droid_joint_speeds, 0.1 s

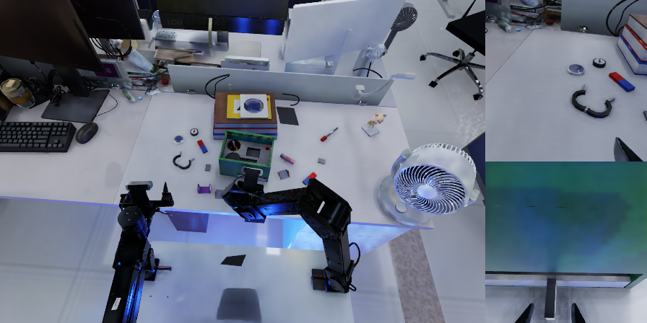R joints 58 114 58 -2 50 51, 322 -21 25, 81 -10 -57, -12 -99 0, 23. L joints 4 1 0 -9 0 -2, 243 315 117, 97 6 -23, 8 -100 4, 88. Camera -137 9 932, 52 1 -85, 5 -100 2

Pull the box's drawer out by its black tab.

[-0.06, 0.07, 0.01, 0.11, -0.03, -0.07, 0.73, 0.00, 0.00, 0.00, 0.00, 0.00, 0.00, 0.00]
